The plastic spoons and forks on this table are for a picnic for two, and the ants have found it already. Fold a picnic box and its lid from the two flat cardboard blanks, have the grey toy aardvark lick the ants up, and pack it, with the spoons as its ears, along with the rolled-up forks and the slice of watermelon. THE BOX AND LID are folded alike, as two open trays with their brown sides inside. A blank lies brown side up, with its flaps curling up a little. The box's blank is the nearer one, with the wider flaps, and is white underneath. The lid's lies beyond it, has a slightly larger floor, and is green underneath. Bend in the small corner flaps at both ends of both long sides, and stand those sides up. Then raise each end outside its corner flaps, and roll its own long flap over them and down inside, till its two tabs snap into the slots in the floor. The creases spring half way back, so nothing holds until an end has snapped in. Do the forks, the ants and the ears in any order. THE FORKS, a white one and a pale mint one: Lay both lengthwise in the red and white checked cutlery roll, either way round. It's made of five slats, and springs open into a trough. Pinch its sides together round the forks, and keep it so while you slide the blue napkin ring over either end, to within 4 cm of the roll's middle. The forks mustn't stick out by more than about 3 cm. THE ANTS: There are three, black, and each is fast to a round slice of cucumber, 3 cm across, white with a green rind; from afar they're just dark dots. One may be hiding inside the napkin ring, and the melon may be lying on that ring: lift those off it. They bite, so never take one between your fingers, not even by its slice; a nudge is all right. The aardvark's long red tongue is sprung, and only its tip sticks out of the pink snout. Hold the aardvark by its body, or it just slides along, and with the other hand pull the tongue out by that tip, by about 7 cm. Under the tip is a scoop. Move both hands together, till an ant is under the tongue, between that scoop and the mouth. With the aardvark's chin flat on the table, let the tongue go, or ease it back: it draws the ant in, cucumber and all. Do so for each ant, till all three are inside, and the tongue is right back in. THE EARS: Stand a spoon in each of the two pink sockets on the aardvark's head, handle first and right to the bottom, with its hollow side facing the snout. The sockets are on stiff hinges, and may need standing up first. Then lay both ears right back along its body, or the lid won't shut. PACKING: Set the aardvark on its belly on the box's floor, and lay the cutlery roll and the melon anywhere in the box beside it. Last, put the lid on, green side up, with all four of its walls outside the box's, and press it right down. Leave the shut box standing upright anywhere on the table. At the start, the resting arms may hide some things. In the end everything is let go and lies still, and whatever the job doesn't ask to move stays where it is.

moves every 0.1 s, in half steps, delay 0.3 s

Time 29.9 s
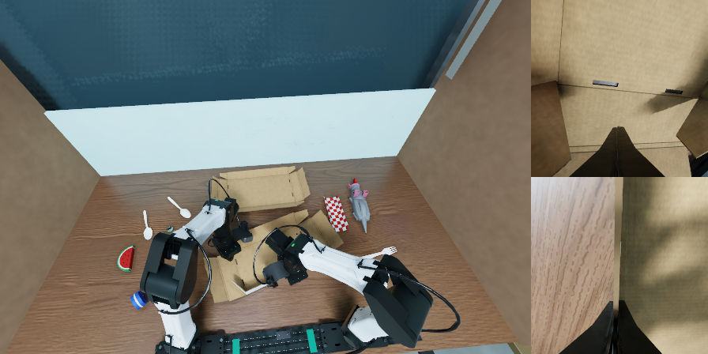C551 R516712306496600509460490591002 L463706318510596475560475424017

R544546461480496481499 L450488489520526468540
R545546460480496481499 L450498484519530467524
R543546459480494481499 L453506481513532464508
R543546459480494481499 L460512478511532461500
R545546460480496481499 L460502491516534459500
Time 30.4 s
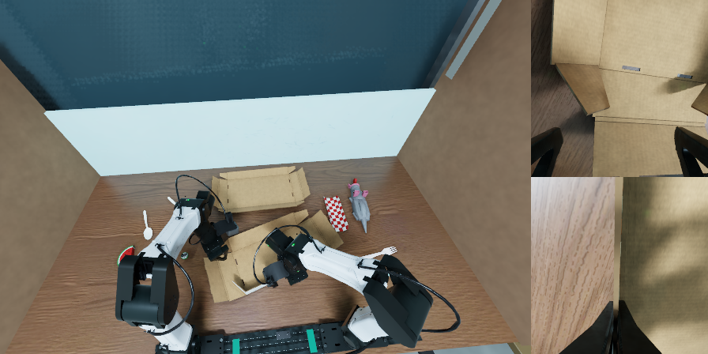C551 R516712306496600509460490591002 L451699322526596493550481416090

R545546460480496481499 L459496502520534459500
R545546460480496481499 L481494502516526468500
R538542463484494483499 L483494507520526468500
R534538468485494486499 L480496504519524467500
R534538468485496486499 L482502500512520470500
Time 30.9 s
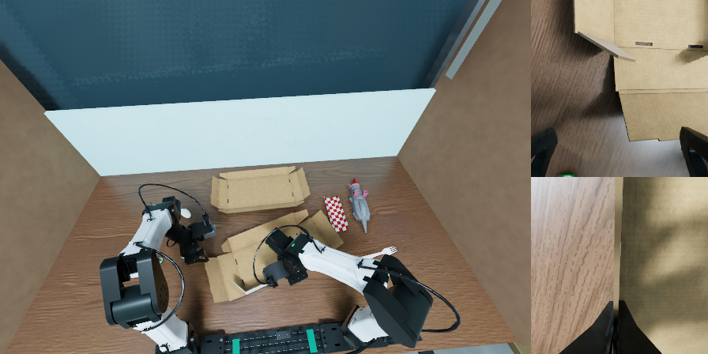C551 R516712306496600509460490591002 L438699323544590499535482408091

R533536469485494486499 L492510498513520473500
R532532471487494487499 L502512496513518473500
R529532472487494487499 L501516494511516474500
R529530474488494488499 L504514493507512477500
R526528475488494488499 L507508495508510479500
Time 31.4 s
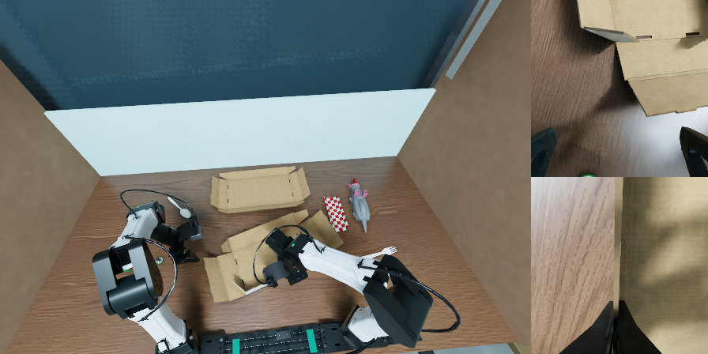C551 R516712306496600509460490591002 L433701324556583500523484404091

R522526478489494490499 L510500498505506485500
R519522480491494491499 L511496496504504488500
R518520482493494492499 L513494497500502491500
R518520482493494492499 L511494496500500491500
R518520482493494492499 L511494496499500493500
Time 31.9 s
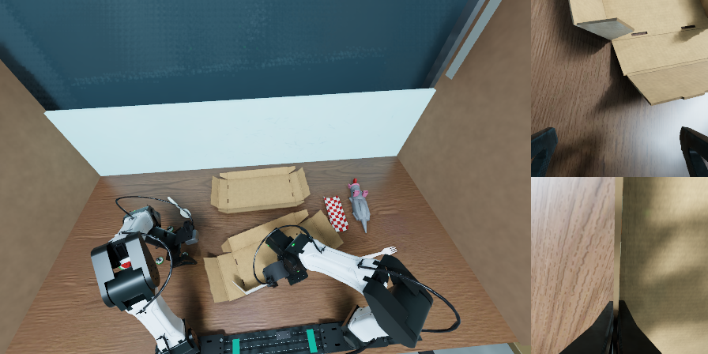C551 R516712306496600509460490591002 L431704323563578500515487402091

R518520482492494494499 L514494494499500493500
R518520482492494494499 L516494490499500493500
R518520482493494492499 L516494490499500493500
R518520482493494492499 L516494490497500492500
R518520482493494492499 L516494490497498492500
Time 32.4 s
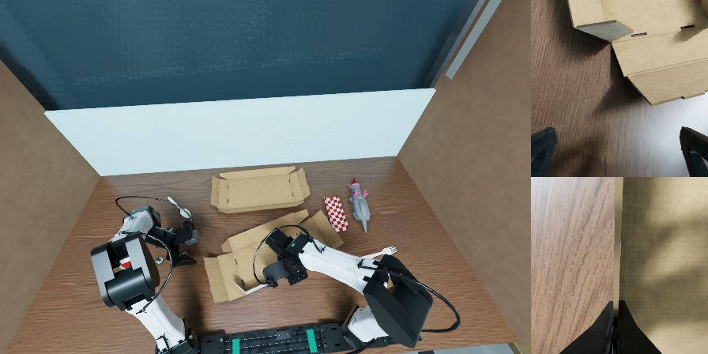C551 R516712306496600509460490591002 L431704323563577500514489402091

R518520482492494494499 L516494490497498492500
R518520482492494494499 L516494490497498492500
R518520482493494492499 L516494490496498494500
R518520482493494492499 L516494490496498494500
R518520482493494492499 L514496489496500494500
R518520482493494492499 L514496489496500494500
R518520482493494492499 L514496489496500494500
R517520484492494494499 L514496489
R517520484492494494499 L514496489
R517518484493494492499 L514496489
R517520484493494492499 L512496488
R517520484493494492499 L512496488
R517518484493494492499 L511498492
R517518484493494492499 L511498492
R517520484493494492499 L511498492
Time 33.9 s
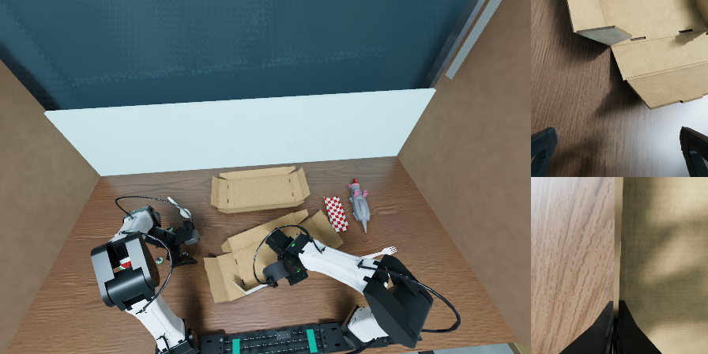C551 R517712306496600509460490591002 L432704323565576500514488402091

R517520484492494494499 L509498491
R517518484492496494499 L509498491
R517518484493494492499 L509498491
R517520484493496492499 L511500492
R517520484493496492499 L511498492
R517518484493496492499 L509500491
R517518484492496494499 L506500492
R517518484492496494499 L506528483495500497500
R517518484493494492499 L505558476493502496500
R517520484493496492499 L503566475491502496500
R517520484493496492499 L512576481491502496500
R517520484493496492499 L516584490492502498500
R517518484492496494499 L528558507494506499500
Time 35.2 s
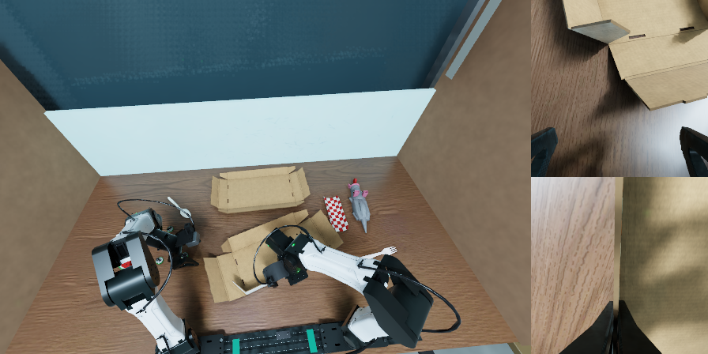C551 R517712306496600509460490591002 L433709322566575499513487402091

R517518484492496494499 L536526518494508499500
R517520484493494492499 L544506524496508500500
R517520484493494492499 L540502531497506501500
R517520484493496492499 L541502529496504500500
R517520484493496492499 L543504526494504499500
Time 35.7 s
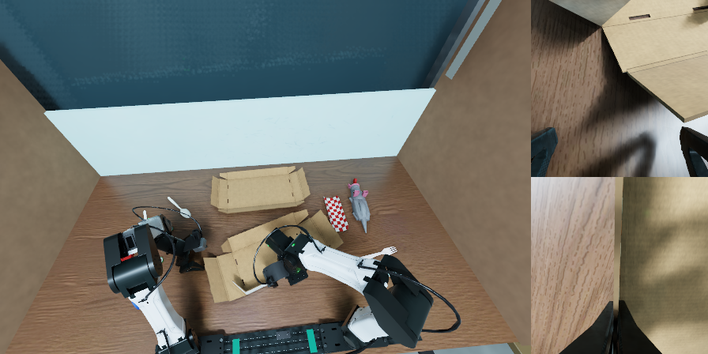C551 R517712306496600509460490591002 L436718322566575495509485401091

R517520484492496494499 L545502527489506499500
R517518484492496494499 L547498528483510498500
R517518484493496492499 L548496528480514499500
R517520484493494492499 L548498530482516500500
R517520484493496492499 L544500528485520504500
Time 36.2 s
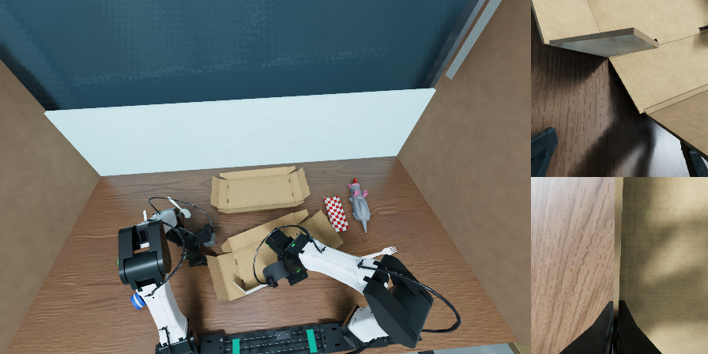C551 R517712306496600509460490591002 L445718326565575487501482402091

R517520484493496492499 L545500527487526505500
R517518484493496492499 L545502522489532508500
R517518484492496494499 L542504523491536509500
R515520483492496494499 L531508518496526507500
R517518484493494492499 L521510512500514504500
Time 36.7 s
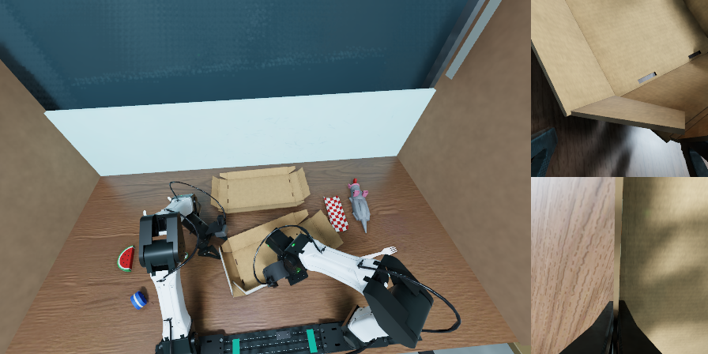C551 R517712306496600509460490591002 L455715331560572465485467407091

R517520484493496492499 L516502486502508505500
R517518484492496494499 L519496462502510505500
R517518484492496494499 L524492447501512507500
R517520484493494492499 L525484445503514508500
R515520483493496492499 L523482449508510506493
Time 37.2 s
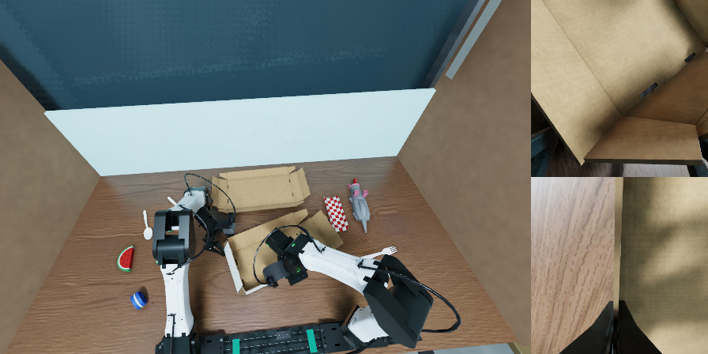C551 R517712306496600509460490591002 L459716331554573457476465410091

R514518485492498494499 L525482445511508505493
R514518485492498494499 L524480447514506503493
R514518485492498494499 L521480448517506502500
R513518487492498494499 L526478453510498507493
R512518488494500495499 L529478454501490512495
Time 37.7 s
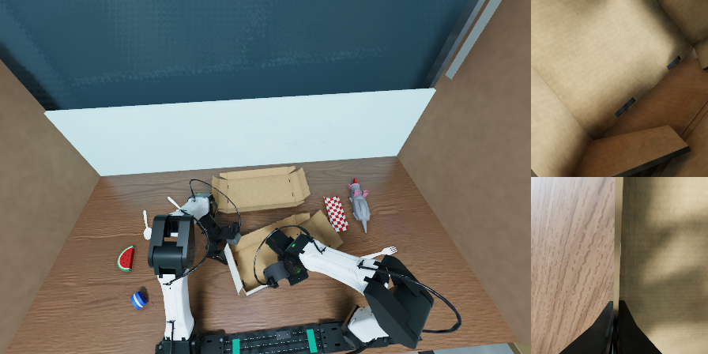C551 R517712306496600509459490590002 L462714323549578460471471409085

R512518490494502495499 L533482469488484516493
R509518491494504495499 L534486481475480519495
R509518491494504495499 L532488485469482518500
R509518491494504495499 L529488490469484518500
R509518491494504495499 L529494492471484517500
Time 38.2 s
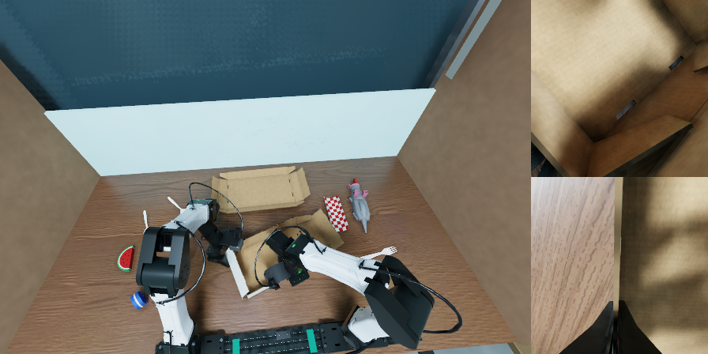C551 R518712305497600508456492589002 L464710319542585468478476405074

R509518491494504495499 L528492494471486517500
R509518491494504495499 L529494496476482517500
R508518493494504495499 L528496498479480516500
R509518491494504495499 L528496498481476515495
R509518491494504495499 L530496502482474513495
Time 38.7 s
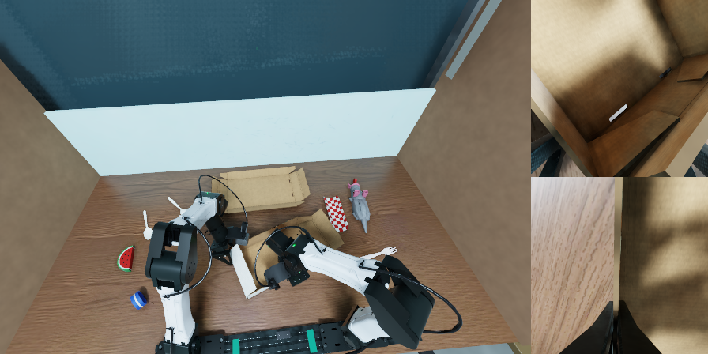C551 R518712305497600508456492589002 L466707319533585458491459409074

R508518493494504495499 L533496501490468511500
R508518493494504495499 L538496501496466507500
R509518491494504495499 L543496503502464505500
R508518493496504496499 L548494502504462502500
R508518493495504497499 L548496502511466501500
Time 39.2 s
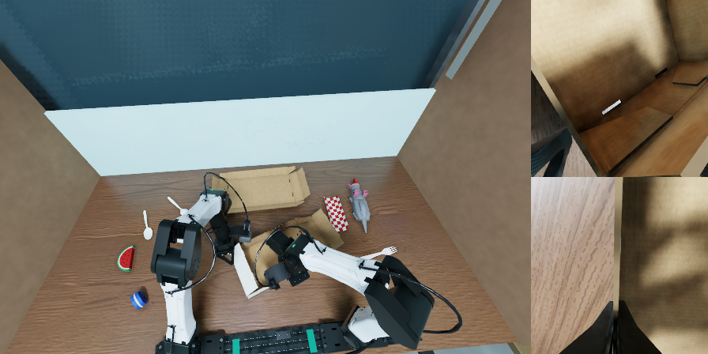C551 R518712305497600508456492589002 L465707319526586455506452412070

R508518493493504496499 L550498502517468497500
R506518492493504496499 L551498501519472498500
R504518491493504496499 L545504500518476500500
R504518491495504497499 L545506500511482496500
R506518492495504497499 L543508499504486491500
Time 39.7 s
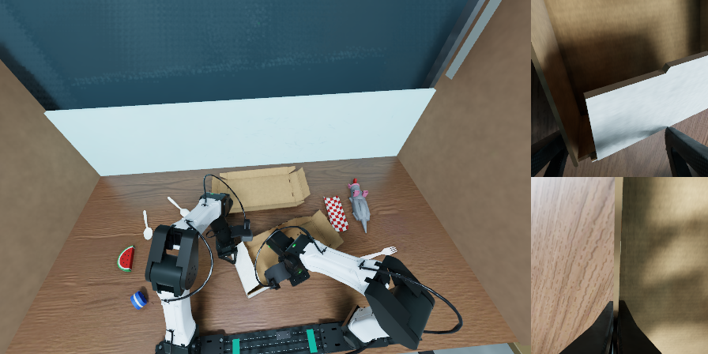C551 R518712305497600508456492589002 L465708320523592468524463410069

R506518492493504496499 L543508499499490488500
R506518492493504496499 L539510497497492487500
R506518492495504497499 L532512503498492490500
R506518492495504497499 L521514506496494494500
R506518492493504496499 L513516509496494498500
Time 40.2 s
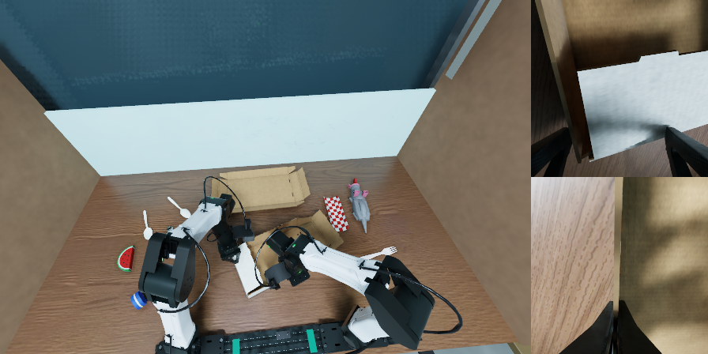C551 R518712305498600508456492589002 L468708321523594477531470410069

R506518492493504496499 L512516508496494498500
R504518491495504497499 L512516508496494498500
R506518492493504496499 L512516508496496498500
R506518492493504496499 L512516508
R504518491493504496499 L512516508
R504518491493504496499 L512516508
R506518492493504496499 L512516508
R506518492495504497499 L512516508
R506518492493504496499 L518512491495496497492
R506518492493504496499 L524508478491496496492
R506518492495504497499 L527506469490496497500
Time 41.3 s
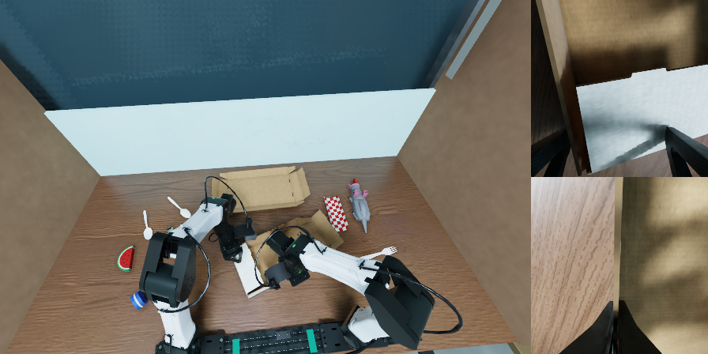C551 R518712305498600508456492589002 L469708321526594477531469410069

R506518492495504497499 L528506462488496496500
R506518492493504496499 L528508465495496497500
R506518492493504496499 L529512474499496497500
R506518492493504496499 L521514475499496497508
R504518491493502496499 L517516479496496498508
